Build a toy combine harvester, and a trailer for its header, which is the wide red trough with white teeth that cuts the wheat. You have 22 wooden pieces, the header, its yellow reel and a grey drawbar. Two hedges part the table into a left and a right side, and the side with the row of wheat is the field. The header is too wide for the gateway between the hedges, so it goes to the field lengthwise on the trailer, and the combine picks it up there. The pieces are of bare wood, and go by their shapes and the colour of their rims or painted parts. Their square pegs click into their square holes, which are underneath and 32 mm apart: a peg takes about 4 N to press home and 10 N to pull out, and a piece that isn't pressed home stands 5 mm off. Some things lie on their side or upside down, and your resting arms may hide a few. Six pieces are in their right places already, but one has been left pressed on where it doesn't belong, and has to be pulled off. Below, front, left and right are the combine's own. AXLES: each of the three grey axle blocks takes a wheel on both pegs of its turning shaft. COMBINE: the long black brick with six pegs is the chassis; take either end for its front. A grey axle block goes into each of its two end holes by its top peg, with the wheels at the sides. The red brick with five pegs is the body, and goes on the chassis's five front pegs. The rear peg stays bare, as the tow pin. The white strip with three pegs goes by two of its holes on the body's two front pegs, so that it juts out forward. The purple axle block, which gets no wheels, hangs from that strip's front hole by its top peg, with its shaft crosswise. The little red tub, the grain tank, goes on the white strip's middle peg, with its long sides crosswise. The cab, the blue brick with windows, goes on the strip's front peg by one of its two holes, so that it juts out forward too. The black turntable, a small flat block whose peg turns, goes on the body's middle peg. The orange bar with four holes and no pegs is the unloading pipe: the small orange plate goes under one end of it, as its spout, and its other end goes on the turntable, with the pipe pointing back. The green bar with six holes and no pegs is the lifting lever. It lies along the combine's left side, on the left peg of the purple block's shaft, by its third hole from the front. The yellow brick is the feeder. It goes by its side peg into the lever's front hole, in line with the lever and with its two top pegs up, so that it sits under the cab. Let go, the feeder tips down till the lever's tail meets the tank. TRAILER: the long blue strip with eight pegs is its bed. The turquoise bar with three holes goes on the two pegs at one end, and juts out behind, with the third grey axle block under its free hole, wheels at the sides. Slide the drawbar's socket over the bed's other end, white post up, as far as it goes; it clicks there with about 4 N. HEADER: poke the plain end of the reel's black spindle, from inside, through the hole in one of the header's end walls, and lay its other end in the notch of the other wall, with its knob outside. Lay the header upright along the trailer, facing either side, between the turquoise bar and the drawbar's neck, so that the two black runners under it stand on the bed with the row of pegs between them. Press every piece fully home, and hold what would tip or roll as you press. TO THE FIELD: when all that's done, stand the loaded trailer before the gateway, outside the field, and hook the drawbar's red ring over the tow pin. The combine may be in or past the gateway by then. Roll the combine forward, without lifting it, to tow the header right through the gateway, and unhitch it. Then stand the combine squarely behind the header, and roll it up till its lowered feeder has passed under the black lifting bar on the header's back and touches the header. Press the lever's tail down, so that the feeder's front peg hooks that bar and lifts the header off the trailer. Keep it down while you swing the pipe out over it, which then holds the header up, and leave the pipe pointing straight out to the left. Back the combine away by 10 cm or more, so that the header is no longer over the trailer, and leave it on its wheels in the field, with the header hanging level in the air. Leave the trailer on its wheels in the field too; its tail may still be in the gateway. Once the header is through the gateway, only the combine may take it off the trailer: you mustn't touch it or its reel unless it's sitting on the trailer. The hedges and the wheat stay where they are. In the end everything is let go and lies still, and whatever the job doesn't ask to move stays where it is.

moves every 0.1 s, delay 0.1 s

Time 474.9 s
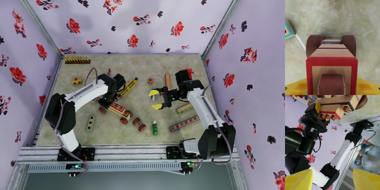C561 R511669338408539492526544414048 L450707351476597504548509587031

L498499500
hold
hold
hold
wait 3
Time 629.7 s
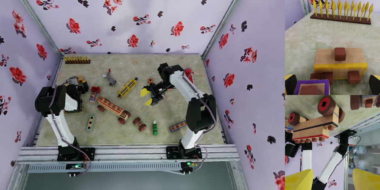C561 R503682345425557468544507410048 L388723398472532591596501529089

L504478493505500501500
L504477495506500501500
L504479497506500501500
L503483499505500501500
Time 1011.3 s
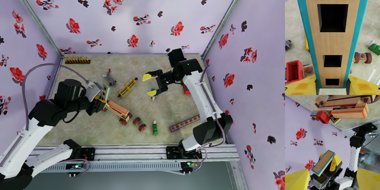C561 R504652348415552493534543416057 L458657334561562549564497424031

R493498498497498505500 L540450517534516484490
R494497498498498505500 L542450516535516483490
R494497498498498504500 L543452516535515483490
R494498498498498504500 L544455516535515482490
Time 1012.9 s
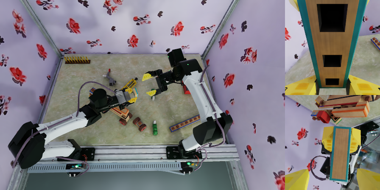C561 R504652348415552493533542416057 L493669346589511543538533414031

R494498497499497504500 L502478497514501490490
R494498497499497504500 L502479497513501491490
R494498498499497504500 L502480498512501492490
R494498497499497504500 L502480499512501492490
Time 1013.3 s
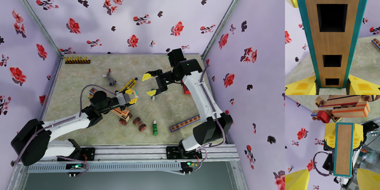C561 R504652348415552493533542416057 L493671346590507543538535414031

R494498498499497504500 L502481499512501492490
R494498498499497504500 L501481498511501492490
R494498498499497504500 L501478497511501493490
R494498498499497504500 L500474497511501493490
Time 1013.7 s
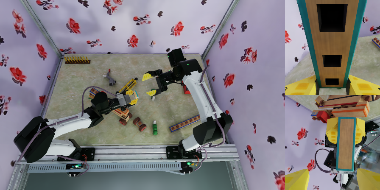C561 R504652348415552493533542416057 L494674347590506543538535415031

R494498497499497504500 L500473498511501493490
R495498498499498504500 L500474498511501493490
R496500500499498503500 L500474498511501493490
R497500500 L500475498510500493490
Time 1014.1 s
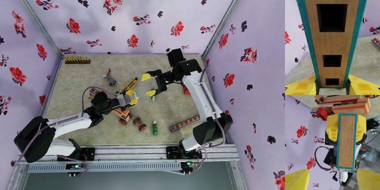C561 R503651348414550491533543416057 L494674346590506543538536415031

R498501500 L500475498510500493490
R498501500 L500476498510500493490
R498501500 L500476498510500494490
R498501500 L500477498510500494490
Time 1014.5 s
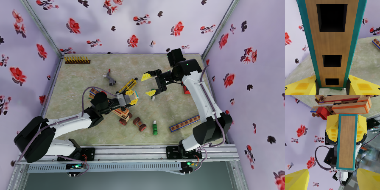C561 R503651348413549491533543416057 L494673346590505543538536415031

R498501500 L500477498509500494490
R498501500 L500477498509500494490
L500477498509500494490
L500477499509500494490
L500477499509500494490
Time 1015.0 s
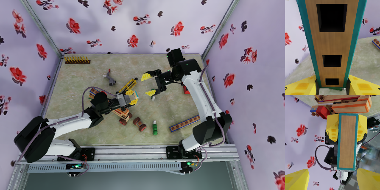C561 R502651348413549490533542416057 L494673346590505542538536415031

L500478499509500494490
L500479499509500494490
L500479499508500494490
L500480499508500495490
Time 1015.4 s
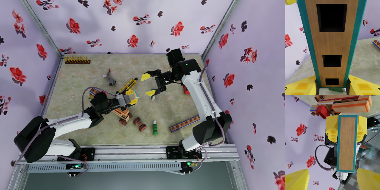C561 R502651348413548490533543416057 L494672346590503543538537416031

L500482499507500495490
L500482499507500495490
L500482499507500495490
L500482499507500495490
L500482499507500495490
L500484499506500496490
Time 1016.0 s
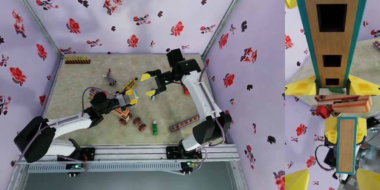C561 R502651348413548490533543416057 L494671346591502542539538416031

L499487499505500497490
L499491499503500498490
L499492499503500498490
L499493499
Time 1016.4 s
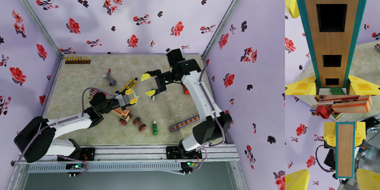C561 R502651348413548490533543416057 L494669346591499542539540417031

L499494499
L499495500
L499496500
L499496499
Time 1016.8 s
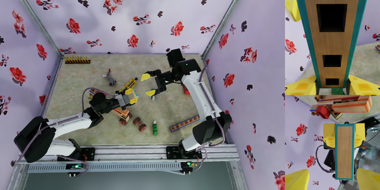C561 R502651348413548490533543416057 L494668346591497542540541418031

L499497499
L499497500
L499497500
L499497500
L499497500
L499497499
L499497500
R500500496499498499500 L499497500
R498498488498495499500 L499497499
R498497483497493498500 L499497499
R499494485497494499500 L499497500
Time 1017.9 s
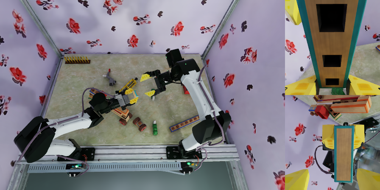C561 R501652347414549488536542417057 L494668346591497542540541418031

R501492489498497499500 L499497500
R502493492 L499497500
R502493493 L499497500
R502493493 L499497499
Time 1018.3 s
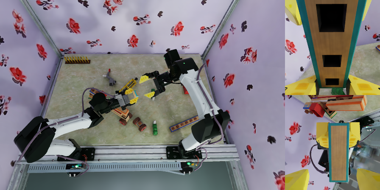C561 R501652345414549484539541418057 L494668346591497542540541418031

R502493494 L499497499
R502493494 L499498500
R502493494 L499497500
R502493494 L499497499
R502493494 L499498500
R502493494 L499498500
R502493495 L499498500
R501495496 L499498499
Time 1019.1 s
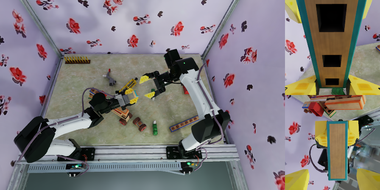C561 R501652344415549484539541417057 L494668346591497542540541418031

R501497497 L499498499
R501498498 L499498499
R501498499 L499498500
R500498499 L499498500
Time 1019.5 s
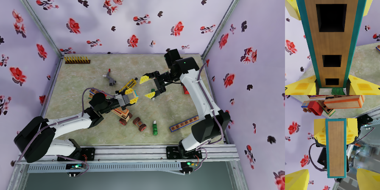C561 R501651344415550483540540417057 L494668346591497542540541418031

R500498499 L499498500
R500498499 L499498500
R500498499 L499498500
R500498499 L500498499
R500498499 L500498499
R500498499
R500498499
R496505499500499501500
R491511497500499502500
R488516497
R487516499
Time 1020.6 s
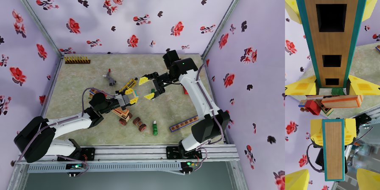C561 R499655342415549480542537417057 L494668346591497542540541418031

R488510502503501503500
R492504503504502503500
R493502504503502503500
R493501503503502503500
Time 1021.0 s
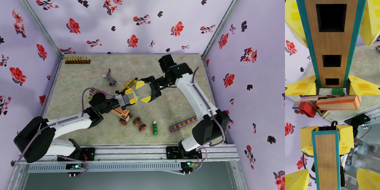C561 R497658341415549479542537417057 L494668346591496542540541418031

R492502502503502502500
R492502501503501502500
R492502502503501501500
R493502502503502501500
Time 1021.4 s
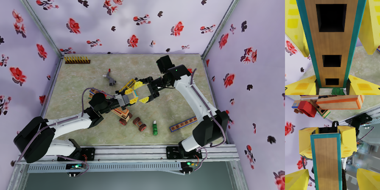C561 R494659341415548479541537417057 L494668346591496542540541418031

R495503503503502501500
R498502503503502501500
R500500504503502501500
R501500504503502500500
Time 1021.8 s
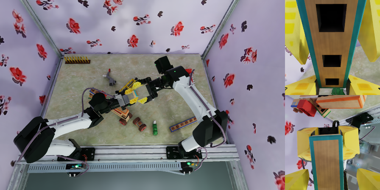C561 R492659341414547479541538417057 L494668346591496542540541418031

R501500503503502500500
R501500503503502500500
R501500503503502500500
R501500503503502500500
R501500503503502500500
R501501503503502500500
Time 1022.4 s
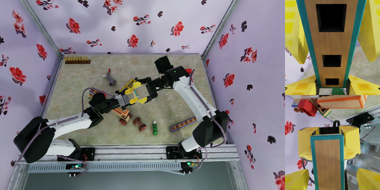C561 R492659341414547480540538417057 L494668346591496542540541418031

R501502503503502500500
R501502503
R501501503
R501501503
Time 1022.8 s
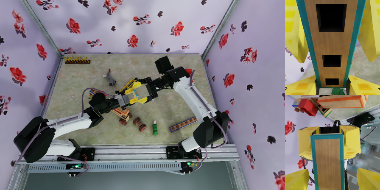C561 R492659341414547480540538417057 L494668346591496542540541418031

R501502503502501499460
R501502503502501499460
R501502503502501499462
R501502502502501499470
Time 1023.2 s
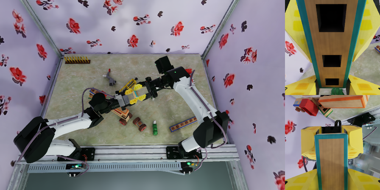C561 R492659341414546480540539417031 L494668346591496541539542418031

R501502502502501499470
R501502502502501499470
R501502502
R501502502
R501502502
R501502502
R501502502
R501502502
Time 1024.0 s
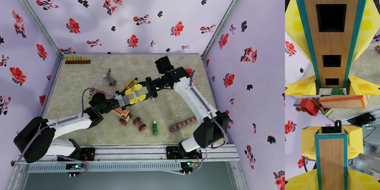C561 R492659341414546481540540417031 L494668346591496541539542418031

R501502502
R501502502
R501502502
R501501502
R501501502
R501501502
R501501502
R501501502 L500500501499499500518
R501501502 L500500501499499500518
L499500501499499500516
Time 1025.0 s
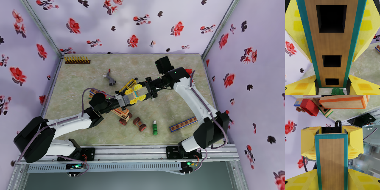C561 R493659341414548482540540417031 L494668346591496542539542418039

R499497498
R498496497498498503490 L501501498
R498496497498498503490 L501502498
R498496497498498503490 L495503495
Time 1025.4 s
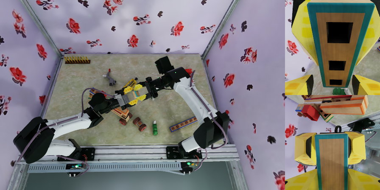C561 R493660342415550483540540417031 L494667346590496543541541419047

R498496497498498503490 L489503492
R498496497498498503490 L485504490
R498496497498498503490 L485507490500503502500
R498496497498498503490 L486510493499503503500
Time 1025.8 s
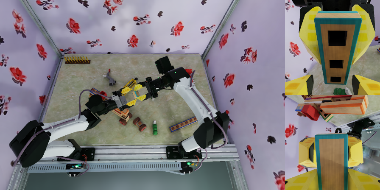C561 R493660342415549483540540418031 L490665344590493544543542420047

R498497497 L490513493498504503500
R499499498 L493513492498504503500
R499499499 L494513492498504504500
L493511492498504503500
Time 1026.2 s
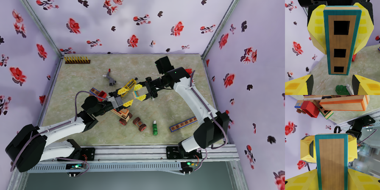C561 R493659341414548482540541418031 L487665343589493544543542420047

L493511492498504503500
L494513493497504504500
L498514494497504504500
L500514496497504504500
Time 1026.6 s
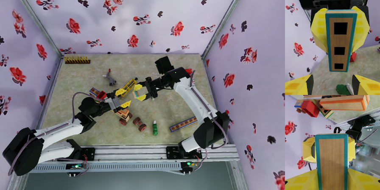C561 R492659341414547482540541418031 L484664342589491544543543421047

L501516496496503505500
L501515497496503505500
L501515497496503505500
L501515497496503504500
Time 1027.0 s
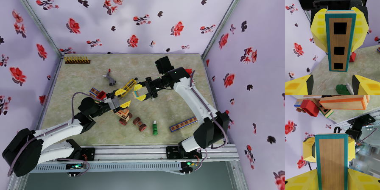C561 R492659341414547481540541418031 L484664342590491544543543421047

L501514497497503504500
L501514497497503504500
L501514497497503504500
L501514497497503504500
L501514497497503504500
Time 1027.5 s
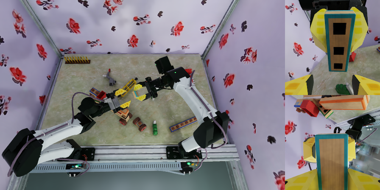C561 R492659341414547481540540418031 L484665341590492543543543420047

L501513498497503504500
L501510499498502503500
L501507500
L501505500
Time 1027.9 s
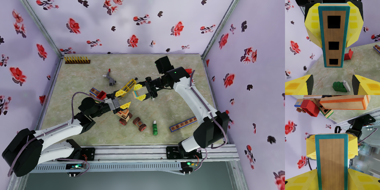C561 R492659341414547481540541418031 L484667341591494542540542419047

L501505500
L501505500
L501505500
L501505500
L500505500
L501505501
L501504501
L501503501
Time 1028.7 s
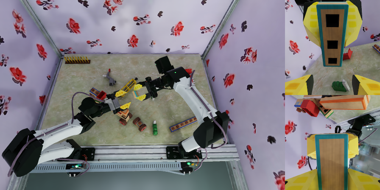C561 R492659341414547481540540418031 L484667341591495542540542418047

L501504501
L500503501
L500503501
L501504501
L501503501
L501503501
L501503501
L501503501
L501503501
R504504497500502494490 L498502510495498503500
R508508494499504489490 L495501518490495504500
R515520491499506482490 L495500531484492506500
R521530488499508478490 L497495538481490505500
R525537484500508475490 L498498542479488505500
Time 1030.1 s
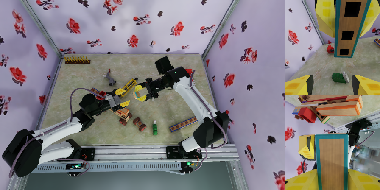C561 R494662341418554483541536416031 L482669346589504546542536416047

R530542481500509473490 L498509543476487506500
R524532485500507479490 L497512531481489505500
R527533487501507479490 L495511530482489505500
R529535487502507478490 L494509532482488505500
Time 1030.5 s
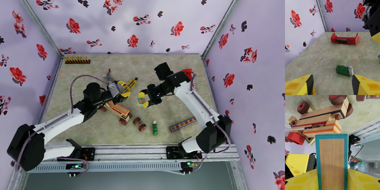C561 R500672337430571487542526413031 L482671356583520552548521415047

R526531487501506480490 L496503530485489504500
R529531486502506479490 L494505531485487504500
R533533487503507478490 L492508530483487505500
R531530487502506480490 L493506527486488504500
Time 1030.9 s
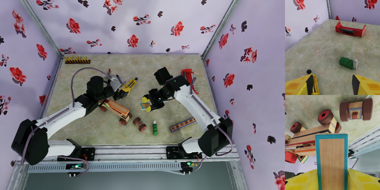C561 R507682333443582490543518412031 L481674365576533555555510417047

R533530487503506479490 L490508528485487504500
R536532487503506478490 L489510528484486505500
R533529487503505480490 L491507526487488504500
R536528488504505479490 L489508526486487505500
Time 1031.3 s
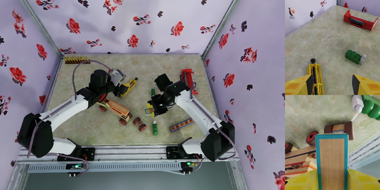C561 R513689330455589492542513410031 L479677371569544557563503422047

R539529488505505477490 L487511525485486505500
R536527488504505479490 L489508523487487504500
R539527489505505478490 L486511523486486505500
R543528489506504477490 L484513522485486506500
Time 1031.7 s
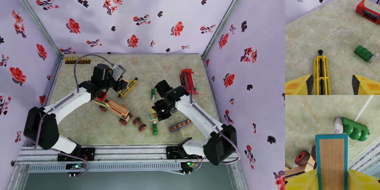C561 R521696327470595494541507409031 L476680378560555558571496430047

R539525490506504479490 L486510521488487505500
R541524490507504478490 L484513520487486506500
R543524491508503476490 L482515519485486507500
R540522492507503479490 L484512517487487506500
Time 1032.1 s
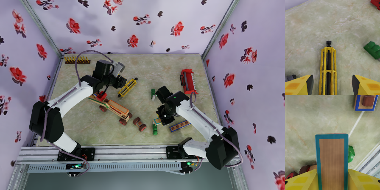C561 R530703323486599496541502409031 L472685383551566555578491438047

R542523494508503478490 L481513516487486507500
R545524495509503477490 L479516514486485508500
R540521496509502479490 L482513514488487507500
R538523498510501480490 L478517513486486508500
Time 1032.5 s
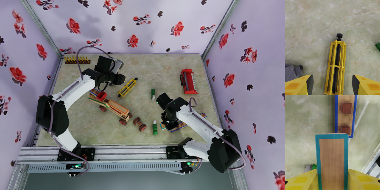C561 R540711319504600498539496408031 L468688388541575551585489449047

R537526500512501480490 L474520512484484510500
R531521501510501484490 L471522513482482511500
R522511504509501488490 L467526511481481513500
R513502509509501493490 L467527505481482513500
